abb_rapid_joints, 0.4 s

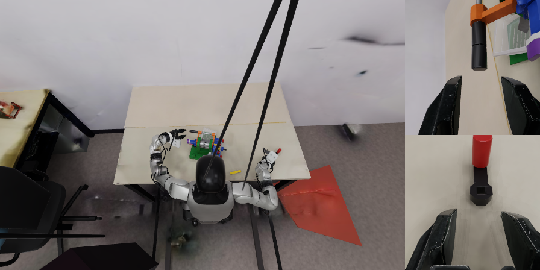R joints 6 -53 -2 -7 75 13 -48, 263 -395 32, 61 -58 -54, -68 -73 1, 38. L joints -45 50 -4 37 -1 -53 -65, 367 151 172, 49 -80 -35, -49 8 -87, 32. Camera -179 24 1119, 49 2 -87, 1 -100 -1
T_ROB_R: MoveAbsJ [6.1,-52.7,-2.0,-7.4,75.2,13.3,-47.9], vmax, fine, tool0;
T_ROB_R: g_MoveTo 38.1;
T_ROB_L: MoveAbsJ [-45.1,49.9,-4.3,36.7,-0.6,-53.1,-65.1], vmax, fine, tool0;
T_ROB_L: g_MoveTo 32.5;

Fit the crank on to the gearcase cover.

T_ROB_R: MoveAbsJ [6.1,-52.4,-3.2,-6.1,77.0,13.3,-48.0], vmax, fine, tool0;
T_ROB_R: g_MoveTo 38.0;
T_ROB_L: g_MoveTo 31.7;
